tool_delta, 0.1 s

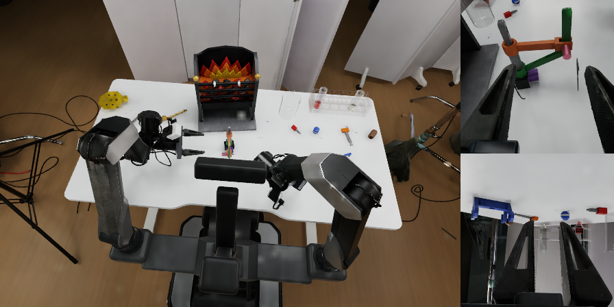R 235 819 399, 49 71 51, -73 2 68, 21. L -96 766 483, 98 19 7, 5 14 -99, 60. Camera 902, 1 87 50, 100 -1 0

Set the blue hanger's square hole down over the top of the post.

R482474523509496511501 L500500500500500500501
